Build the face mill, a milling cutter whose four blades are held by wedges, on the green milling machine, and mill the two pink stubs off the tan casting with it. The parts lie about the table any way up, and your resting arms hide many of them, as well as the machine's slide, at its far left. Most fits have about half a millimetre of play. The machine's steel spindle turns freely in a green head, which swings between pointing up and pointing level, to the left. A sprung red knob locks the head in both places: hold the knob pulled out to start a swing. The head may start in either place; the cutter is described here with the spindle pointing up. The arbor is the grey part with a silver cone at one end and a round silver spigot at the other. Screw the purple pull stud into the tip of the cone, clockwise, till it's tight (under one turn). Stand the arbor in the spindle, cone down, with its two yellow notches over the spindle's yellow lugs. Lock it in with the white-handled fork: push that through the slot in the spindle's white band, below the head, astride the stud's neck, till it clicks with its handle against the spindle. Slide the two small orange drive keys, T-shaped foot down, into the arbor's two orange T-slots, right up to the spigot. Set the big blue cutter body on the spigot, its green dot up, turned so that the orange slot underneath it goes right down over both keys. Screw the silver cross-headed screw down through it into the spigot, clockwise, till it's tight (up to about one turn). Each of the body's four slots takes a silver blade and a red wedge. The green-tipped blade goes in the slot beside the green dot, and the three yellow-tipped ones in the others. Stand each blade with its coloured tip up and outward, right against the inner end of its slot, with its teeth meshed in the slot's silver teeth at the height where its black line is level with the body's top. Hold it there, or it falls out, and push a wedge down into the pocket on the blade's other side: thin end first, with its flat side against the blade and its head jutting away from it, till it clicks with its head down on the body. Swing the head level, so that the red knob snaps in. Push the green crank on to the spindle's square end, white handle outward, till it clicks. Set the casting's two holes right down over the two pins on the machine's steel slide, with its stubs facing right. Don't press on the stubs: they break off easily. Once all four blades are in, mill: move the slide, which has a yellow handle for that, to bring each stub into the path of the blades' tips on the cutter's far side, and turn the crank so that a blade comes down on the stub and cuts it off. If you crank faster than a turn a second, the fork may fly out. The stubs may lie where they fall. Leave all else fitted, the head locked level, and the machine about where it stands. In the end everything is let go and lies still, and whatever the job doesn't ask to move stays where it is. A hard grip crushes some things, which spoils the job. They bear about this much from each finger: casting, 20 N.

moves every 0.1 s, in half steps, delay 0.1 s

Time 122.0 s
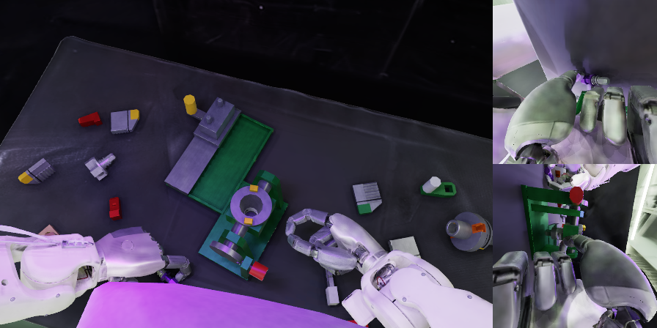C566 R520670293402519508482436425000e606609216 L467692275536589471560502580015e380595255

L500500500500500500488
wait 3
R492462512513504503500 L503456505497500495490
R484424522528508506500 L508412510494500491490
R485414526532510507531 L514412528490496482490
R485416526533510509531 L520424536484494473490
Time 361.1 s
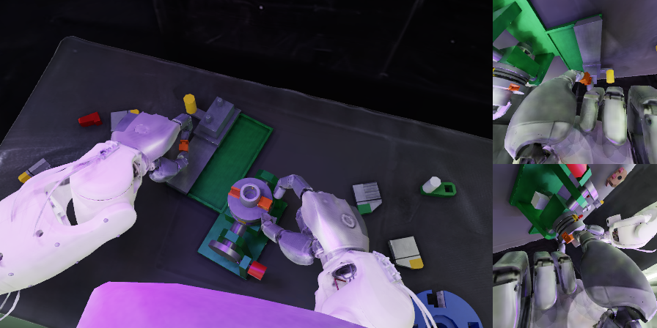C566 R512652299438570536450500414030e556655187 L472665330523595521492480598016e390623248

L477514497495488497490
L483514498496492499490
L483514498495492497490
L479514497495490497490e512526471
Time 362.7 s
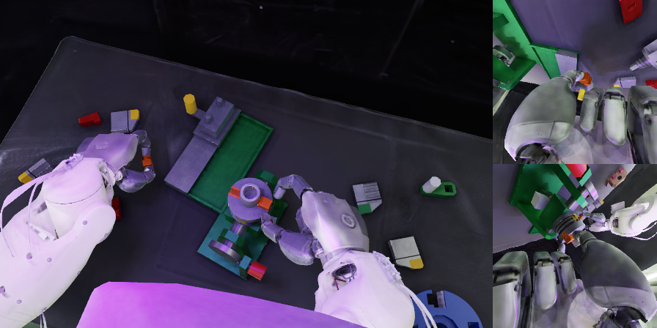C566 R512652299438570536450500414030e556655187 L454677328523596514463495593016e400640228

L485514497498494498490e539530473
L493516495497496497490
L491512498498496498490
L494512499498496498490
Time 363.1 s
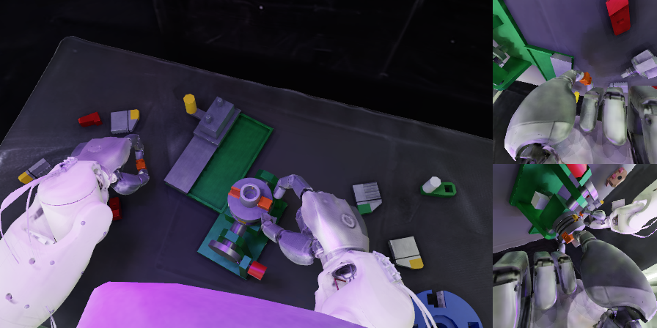C566 R512652299438570536450500414030e556655187 L451679328523596513459497591016e404643225

L494512499e522514489
L494510499498496500490e524514488
L498510498
L494506499
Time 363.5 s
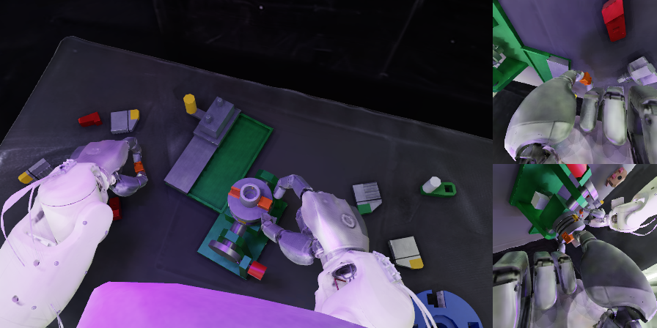C566 R512652299438570536450500414030e556655187 L449682328523597512457499590016e407645223

L496506499500498498490
L496506501e513506493
L496506501e513508495
L498506498498498500490
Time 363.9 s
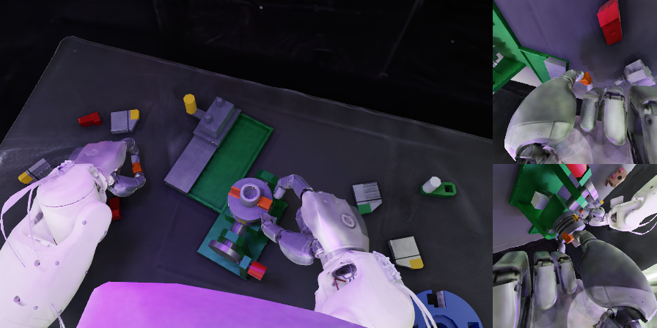C566 R512652299438570536450500414030e556655187 L448683328524596512456500590016e408645222

L498504498
L496504499500498498490
L496506499
L498506500500498500490
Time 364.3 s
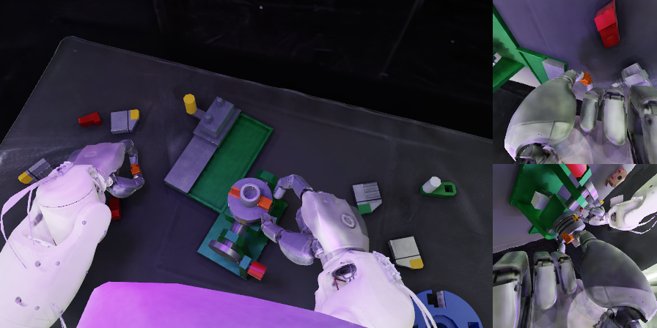C566 R512652299438570536450500414030e556655187 L447684327524596511454501589016e409646222

L498504500
L496504501498498500490
L496506499
L498504498
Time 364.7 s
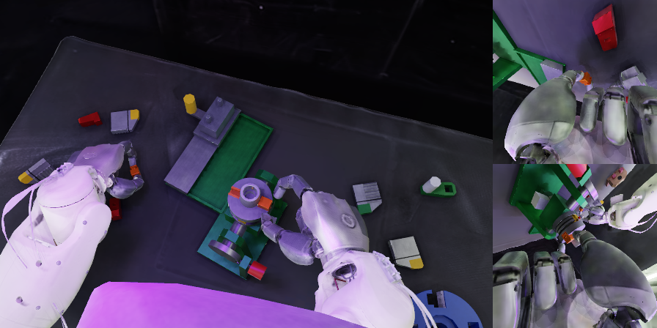C566 R512652299438570536450500414030e556655187 L447685327523597511453501588016e409646222

hold
hold
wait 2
L500504502
L500506500
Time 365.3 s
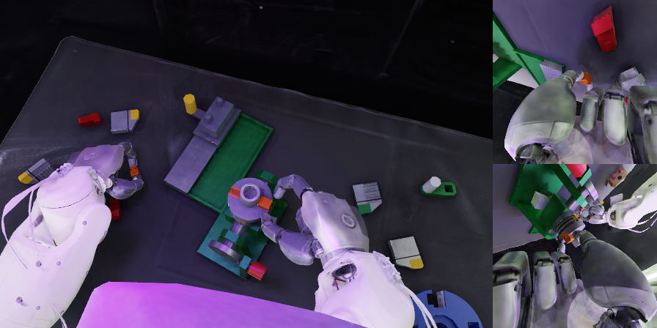C566 R512652299438570536450500414030e556655187 L446686327523597511453501588016e409646221

L500506500
L500506500
L500506500
L500508500
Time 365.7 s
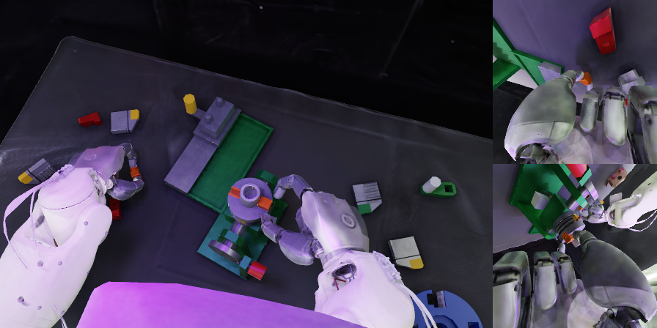C566 R512652299438570536450500414030e556655187 L446687327523597511453501588016e409646221

L502508500
L502506500
L500504500500502498490
hold
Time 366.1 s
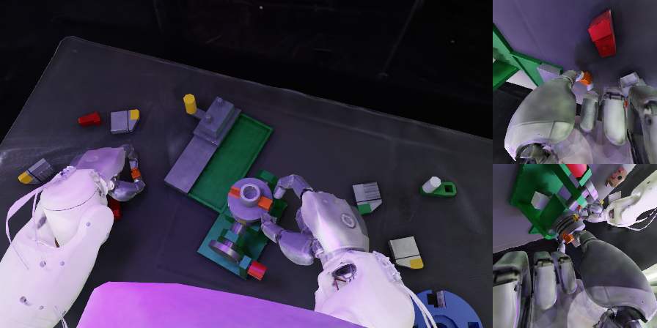C566 R512652299438570536450500414030e556655187 L446689327524597511453502588016e409646221

hold
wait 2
L500502500
L500506500
L502506500
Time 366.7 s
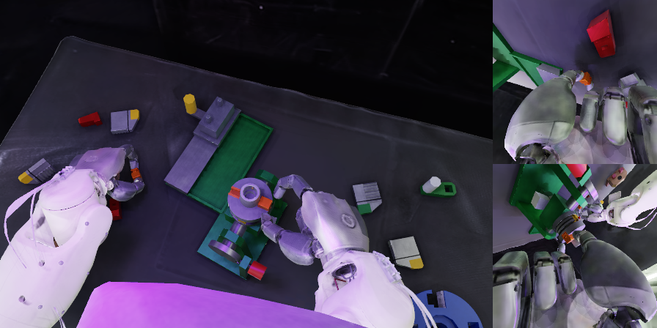C566 R512652299438570536450500414030e556655187 L446689327524596510454502589016e409646221

L500506500
L500506500
L500506500
L500506500
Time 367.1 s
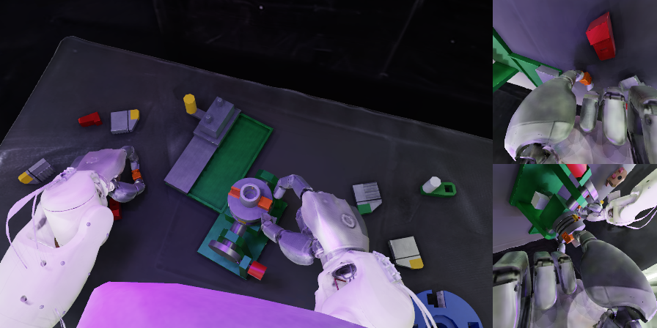C566 R512652299438570536450500414030e556655187 L446691327524596510454502589016e409646221

L500506500
L500506500
L500500500
hold
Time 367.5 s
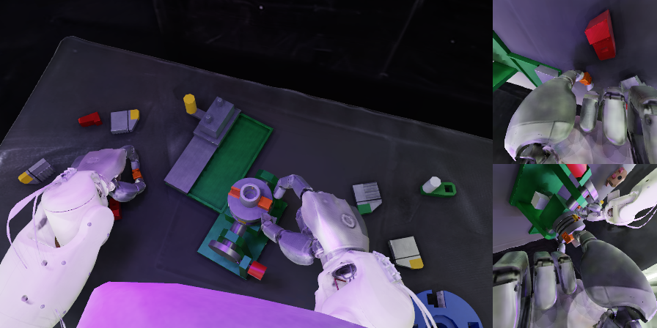C566 R512652299438570536450500414030e556655187 L446691328524596511454501589016e409646221

hold
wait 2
L500502500500500500523
L500502500502500500523
L500500500500500500516
